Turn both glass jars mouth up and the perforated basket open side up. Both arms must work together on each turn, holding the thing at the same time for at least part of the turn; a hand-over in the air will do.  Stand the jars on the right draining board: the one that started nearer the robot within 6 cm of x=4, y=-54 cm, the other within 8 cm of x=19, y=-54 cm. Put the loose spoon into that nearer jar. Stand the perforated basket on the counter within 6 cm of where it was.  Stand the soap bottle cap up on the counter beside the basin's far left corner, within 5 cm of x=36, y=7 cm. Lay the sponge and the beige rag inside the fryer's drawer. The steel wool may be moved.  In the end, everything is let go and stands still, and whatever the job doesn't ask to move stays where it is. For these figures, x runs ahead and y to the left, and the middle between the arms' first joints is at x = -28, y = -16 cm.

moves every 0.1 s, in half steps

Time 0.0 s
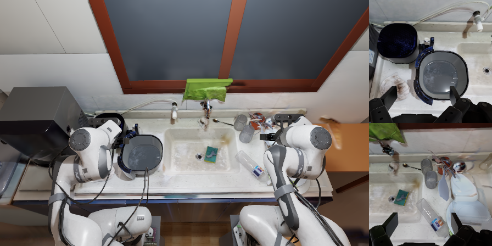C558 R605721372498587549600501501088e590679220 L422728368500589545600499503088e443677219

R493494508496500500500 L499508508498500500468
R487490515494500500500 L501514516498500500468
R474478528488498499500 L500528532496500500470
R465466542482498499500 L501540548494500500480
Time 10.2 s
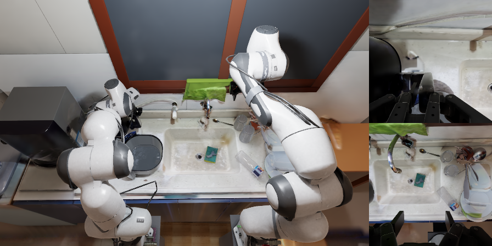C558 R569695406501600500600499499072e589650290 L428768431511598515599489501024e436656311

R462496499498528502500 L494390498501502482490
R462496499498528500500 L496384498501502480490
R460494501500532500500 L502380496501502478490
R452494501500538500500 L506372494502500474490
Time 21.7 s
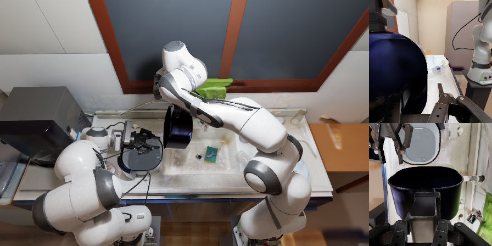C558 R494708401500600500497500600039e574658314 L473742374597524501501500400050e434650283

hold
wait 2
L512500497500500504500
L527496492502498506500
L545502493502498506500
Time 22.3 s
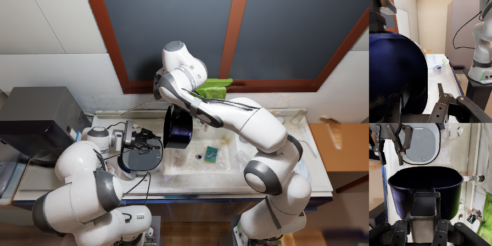C558 R494708401500600500497500600039e574658314 L474742374597526502502501400050e434650282

L555504492
L547504493
L538506495
L530506498
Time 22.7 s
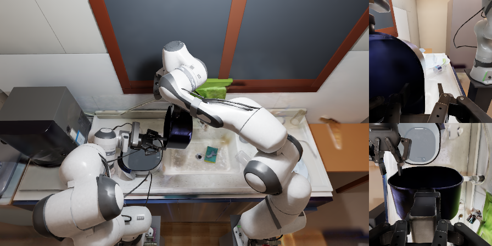C558 R494708401500600500497500600039e574658314 L481743373596527503502503400050e436650279

L528506500
L524506502
L520504501
L518502501
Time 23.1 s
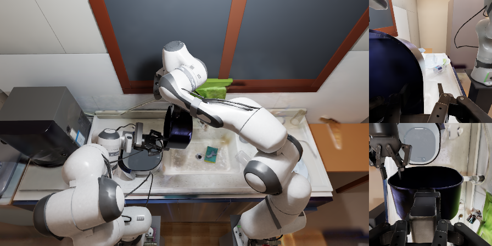C558 R494708401500600500497500600039e574658314 L485744373596527503502502400050e436650279

L518502501
L520502501
L516502501
L510500501
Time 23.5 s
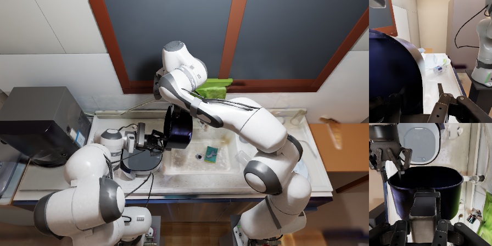C558 R494708401500600500497500600039e574658314 L487745373596527503502502400050e436650279

L506500500
hold
hold
L504498500498500500460
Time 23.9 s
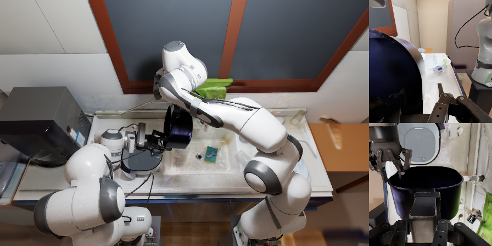C558 R494708401500600500497500600039e574658314 L488745373596527503502502400049e436650279

L504498500498500500460
L502498500498500500460
L500500500498500500463
L500500502498500500472
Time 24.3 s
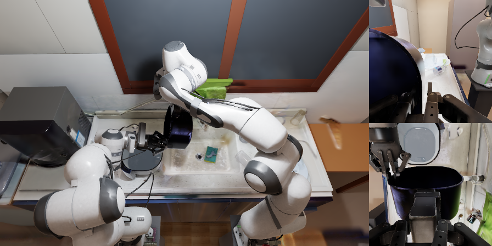C558 R494708401500600500497500600039e574658314 L488745373596527503503501400014e436650279

L500500502500500500482
L500500500500502500491
L500500498500502500495
L500500498500502500495
L500500498500502500495
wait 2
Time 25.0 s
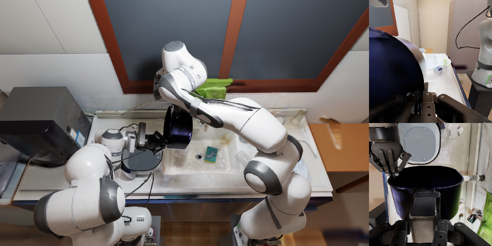C558 R494708401501600500498500600039e574658314 L488745374596527503503501400006e436650279

R500500502500500502540
R500500502500500502540
R500500502500500502540
R498504502500498502540
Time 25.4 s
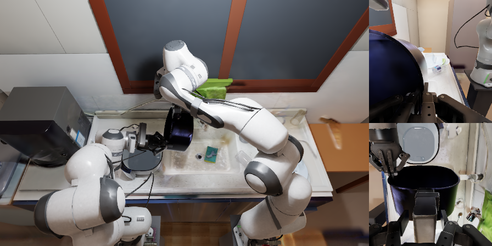C558 R495707401500600501498499600063e574658313 L488746373596528502502500400006e436650279

R494486500498498502530 L498492504
R494464500498498502521 L498490504
R506442500498496500511 L498490504
R520426499496496498500 L498490504
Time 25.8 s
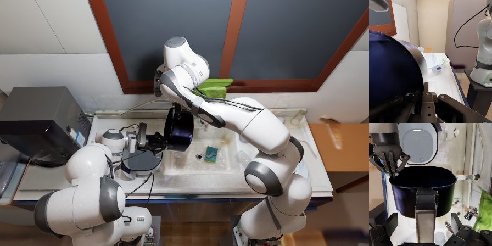C558 R496701401499600503498497600088e574658313 L488746373596528502502500400006e436650279

R542446503496494496500 L485490509502500504495
R558470508496492496500 L475488510501500510495
R571494511494490494500 L455486515501500522495
R580504507494490494500 L437486520500498530495
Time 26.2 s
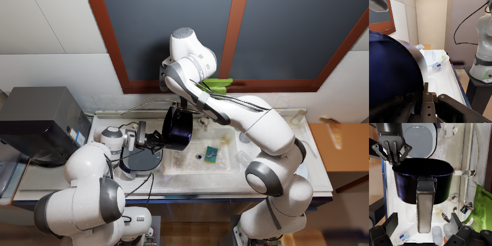C558 R503695403500600503495497600088e575657312 L485745374594533501501500400006e436650278

R584508500494492494500 L424482523500498536495
R585508494494492494500 L420480525499496538495
R583508489496490496500 L420480525499496540495
R583510487496490496500 L422482525499496540495
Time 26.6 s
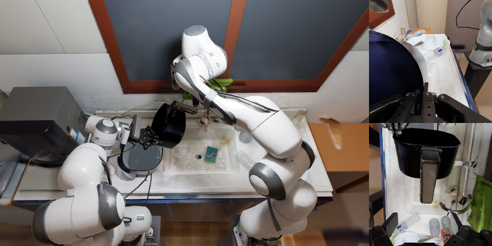C558 R514695405503600503492497600088e578656309 L475743377588548501500500400006e437650274

R581514489496490496500 L422484525499496540495
R576518495498490496500 L424486525499498540495
R572524499498488496500 L424490527499498540495
R570528501498488496500 L426492527499498538495
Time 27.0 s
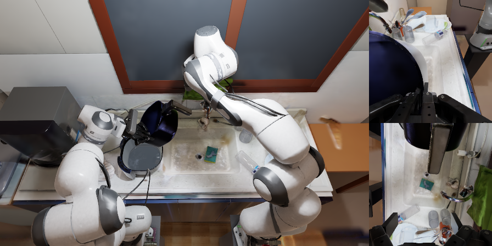C558 R527695405506600503487498599088e581654304 L464741380576565500500500400006e438651271

R568534502500488498500 L426496529499496538495
R568536504500488498500 L424500531502496536495
R568538504500486496500 L424504531502496534495
R568540504500486496500 L422508531500498534495
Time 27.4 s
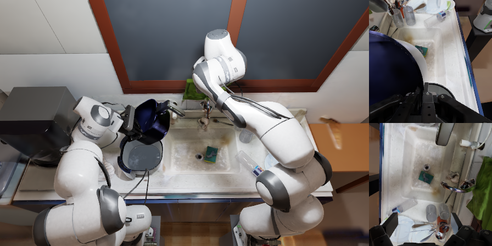C558 R538699407508600504482498598088e582652299 L453741383564577501501500400006e438650271

R566540504500486496500 L422512533500498532495
R566542506500486496500 L422518535500498532495
R568542506500484494500 L421520539500498530495
R568540508500484494500 L421522539498498530495
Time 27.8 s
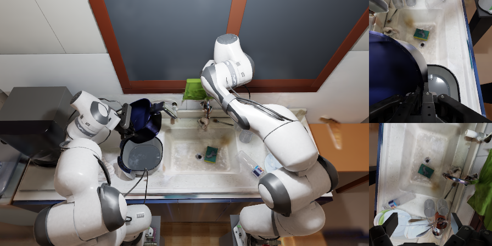C558 R549704409510599505475498597088e584651295 L441742386549587501501501400006e439650273

R570540509503484492500 L421522541498498530495
R572538509503484492500 L421522541498498532495
R572538509503484492500 L421522541500498532495
R572538509503486492500 L421522541500500532495
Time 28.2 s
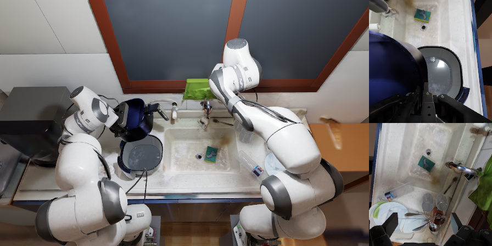C558 R560709411512599506469498595088e585651292 L429745390535593501501500400006e438650277

R571538511503486490500 L421520541500500530495
R571538511503484490500 L421520541500500530495
R569540511501484490500 L419520541500498530495
R569538511501484492500 L419520541500498530495
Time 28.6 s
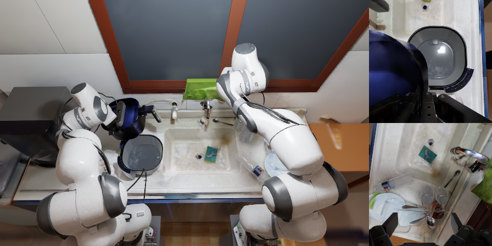C558 R571714413515599508463498593088e586651290 L418747393522598500501500400006e438650280

R569538513501484492500 L421522541500500530495
R569538513503484492500 L421522541498500528495
R569538513503484490500 L423524541500500526495
R567538512503484490500 L423528541501500522495
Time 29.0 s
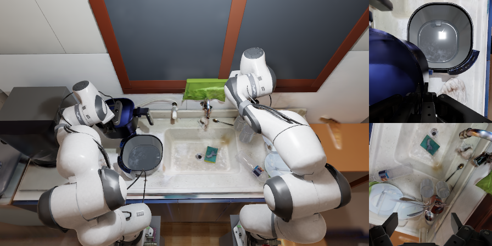C558 R582718415517598510457498590088e587650289 L407750396509600500501500400006e437650285

R567536510501484490500 L423530541501500518495
R567536512501484490500 L423534541499500516495
R567536512501484492500 L423536541499500512495
R567536514501484492500 L423538541499500508495
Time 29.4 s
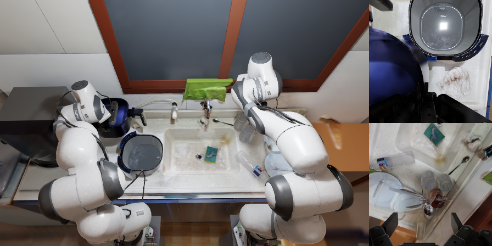C558 R593723417520597512452499587088e588650289 L397754400502600499502499400006e435651291

R546528509500488494500 L444530534
R524520506500492494500 L446530530
R506512502500494496500 L448528529502506504495
R498506502500494496500 L450526527502506504495
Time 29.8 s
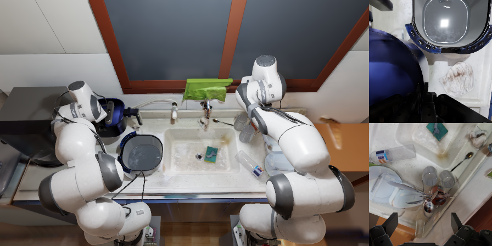C558 R598725417521597513449499586088e589650289 L392757402502600499504499400006e432652295

R496504502 L458520523502506504495
R496504502 L462518522502506504495
R496506502 L466518522502506502495
R496506502 L467516520502506502495
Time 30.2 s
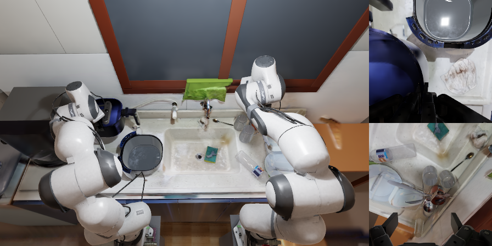C558 R597726417522597514448499585088e588650289 L387759404502600499504499400006e431653299

R498504502 L467518520502506502495
L469518520502506502495
L471518520502506502495
R504500502 L473518518
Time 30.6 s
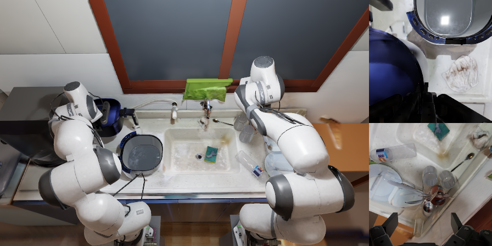C558 R597726417522597514447500585088e588650289 L384761405501600499503499400006e430653301

L477514517
L481512515
L485508515
L487508513
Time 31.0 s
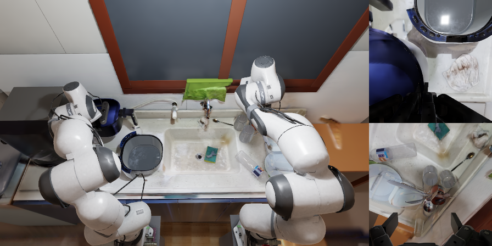C558 R598726417522597514447500585088e588650289 L383762405501600499503499400006e429654302

L489508513
L491508509
L493506508
L496504504
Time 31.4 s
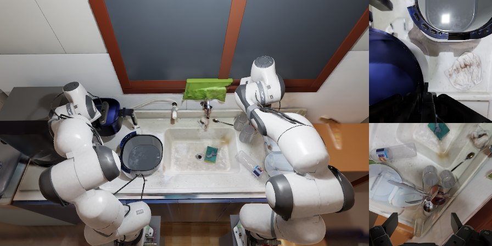C558 R597726417522597514447500585088e588650289 L382763407501600500501500400006e429654303

hold
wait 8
L506512500504496496495
L508528505511492491495
L510550503511492491495
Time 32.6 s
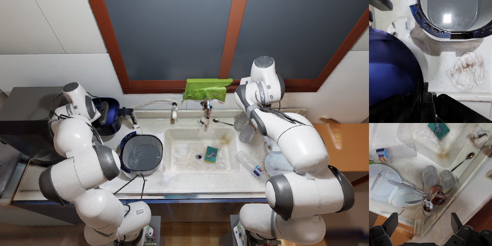C558 R597726417522597514447500585088e588650289 L381764408501600502502502400006e428654304

L510570501509494491495
L510582497504496494495
L510586499502498494495
L510584501
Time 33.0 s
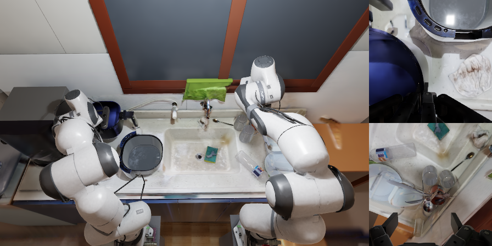C558 R597726417522597514447500585088e588650289 L381774407503600504504504400006e427655307

L510582501
L510580501
L510580501
L510558499
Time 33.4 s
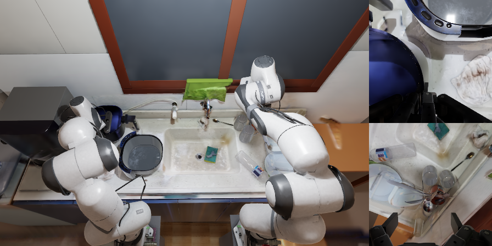C558 R597726418522597514447500585088e588650289 L381786407503600504503503400006e425658312

L510552499
L510546499
L510544499
L510542497
